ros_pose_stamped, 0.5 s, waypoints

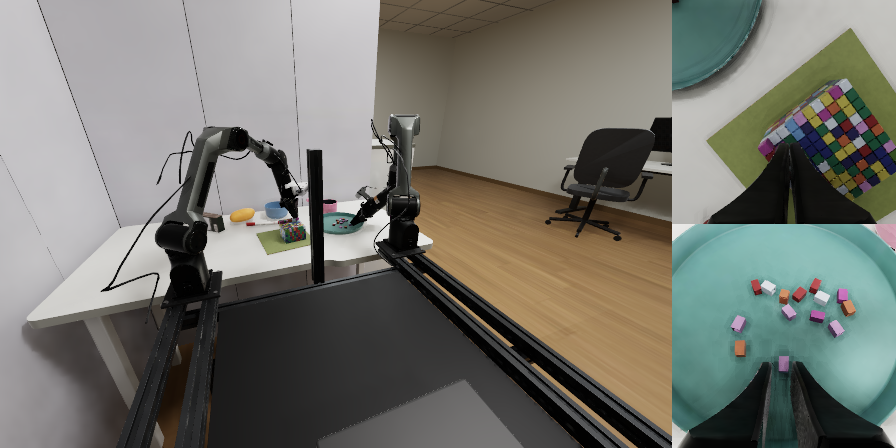R 295 -281 26, 45 55 -70, 76 -65 -3, 13. L 305 -26 89, -12 -22 -97, -87 49 -1, 0. Camera -613 165 442, 85 -34 -39, -37 -93 0
right_pose: {position: {x: 0.2947, y: -0.2814, z: 0.0260}, orientation: {x: -0.840, y: -0.380, z: -0.345, w: 0.173}}
right_gripper: {position: 0.0133}
left_pose: {position: {x: 0.3054, y: -0.0264, z: 0.0885}, orientation: {x: 0.501, y: -0.856, z: 0.068, w: 0.108}}
left_gripper: {position: 0.0000}

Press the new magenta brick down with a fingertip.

right_pose: {position: {x: 0.2953, y: -0.2828, z: 0.0161}, orientation: {x: -0.844, y: -0.380, z: -0.340, w: 0.166}}
right_gripper: {position: 0.0123}
left_pose: {position: {x: 0.3071, y: -0.0304, z: 0.0833}, orientation: {x: 0.503, y: -0.855, z: 0.077, w: 0.105}}
